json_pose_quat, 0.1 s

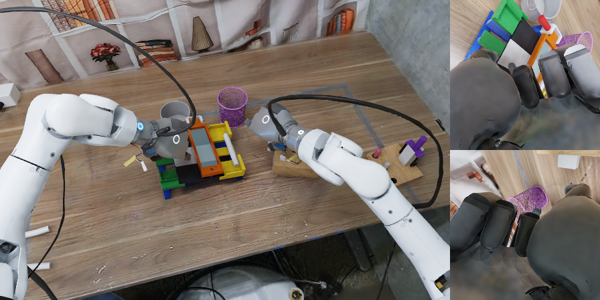R 543 -162 128, 39 -27 -88, -89 -37 -28, 48, tips -39 -141 230, -34 -197 230, -10 -145 131, 11 -149 125, 27 -153 115. L 547 96 134, 47 17 -87, 4 -99 -16, 26, tips -28 147 234, -27 180 234, -4 146 139, 19 148 135, 33 153 123. Camera 48 86 875, 53 -15 -83, -27 -96 0
{"right": {"position": [0.543, -0.162, 0.128], "rotation": [0.001, -0.789, 0.563, -0.245], "gripper": 0.048, "thumb": [-0.039, -0.141, 0.230], "index": [-0.034, -0.197, 0.230], "middle": [-0.010, -0.145, 0.131], "ring": [0.011, -0.149, 0.125], "little": [0.027, -0.153, 0.115]}, "left": {"position": [0.547, 0.096, 0.134], "rotation": [0.085, -0.967, -0.002, -0.241], "gripper": 0.026, "thumb": [-0.028, 0.147, 0.234], "index": [-0.027, 0.180, 0.234], "middle": [-0.004, 0.146, 0.139], "ring": [0.019, 0.148, 0.135], "little": [0.033, 0.153, 0.123]}}

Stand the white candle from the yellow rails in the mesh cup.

{"right": {"position": [0.542, -0.156, 0.124], "rotation": [0.014, -0.829, 0.496, -0.258], "gripper": 0.047, "thumb": [-0.039, -0.140, 0.230], "index": [-0.035, -0.198, 0.230]}, "left": {"position": [0.549, 0.097, 0.136], "rotation": [0.087, -0.966, -0.002, -0.244], "gripper": 0.028, "thumb": [-0.027, 0.148, 0.234], "index": [-0.027, 0.180, 0.233]}}
